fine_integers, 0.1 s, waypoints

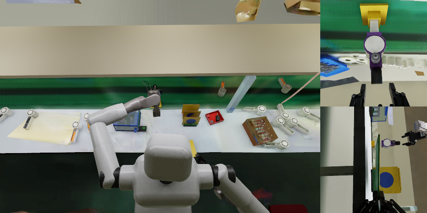R 203 -226 28, 86 51 -2, 5 -4 100, 3. L 601 51 227, 71 3 -70, -6 100 -2, 46. Camera -139 25 1234, 52 -1 -85, -1 -100 0
20336,-22568,2781,9716,15984,16129,265,60093,5083,22748,-825,23497,124,4619

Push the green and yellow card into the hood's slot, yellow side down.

20376,-21430,4540,11547,16169,16895,0,60223,5144,25048,-844,23456,75,4644
